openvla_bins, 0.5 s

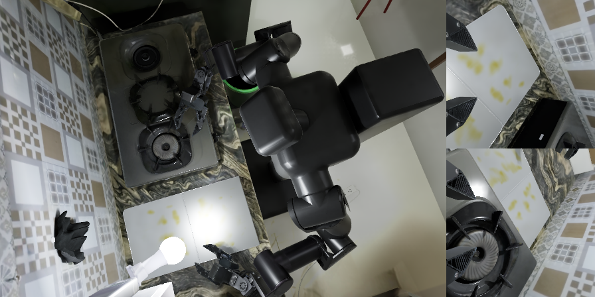R -150 -72 1167, -34 82 45, -90 -42 9, 64. L -82 413 1119, -69 -16 71, 44 -87 23, 63. Camera 1394, 0 -22 -97

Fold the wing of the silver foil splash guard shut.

142 144 126 128 124 110 146 123 112 142 125 134 139 147
